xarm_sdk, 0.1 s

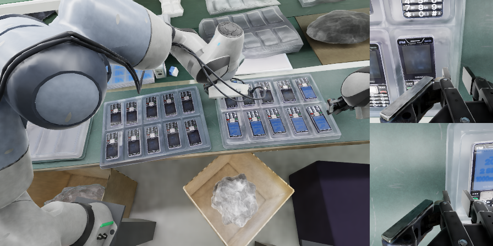R 541 -441 39, 9 2 -100, -22 98 0, 24. L 563 7 40, 8 2 -100, -22 98 0, 25. Camera 74 13 705, 45 16 -88, 17 -98 -9
right.set_servo_cartesian([540.7, -441.1, 39.0, -180.0, 5.2, -167.3])
right.set_gripper_position(234)
left.set_servo_cartesian([562.9, 7.2, 39.8, 179.7, 4.8, -167.3])
left.set_gripper_position(238)

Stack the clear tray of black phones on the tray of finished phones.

right.set_servo_cartesian([540.7, -440.9, 39.0, -179.9, 5.2, -167.3])
right.set_gripper_position(236)
left.set_servo_cartesian([562.7, 7.4, 38.2, 179.8, 4.7, -167.3])
left.set_gripper_position(235)
